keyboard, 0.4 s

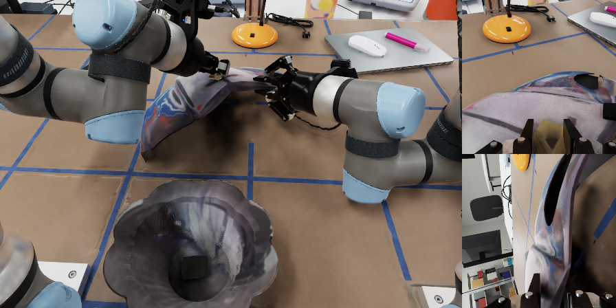R 61 394 572, -61 34 71, 13 93 -34, 22. L -29 365 586, 44 63 64, 86 -8 -51, 30. Camera 481, -1 73 68, 100 1 0

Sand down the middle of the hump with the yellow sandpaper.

R> x21 L> a4 f1 w7 k1 l1 x30
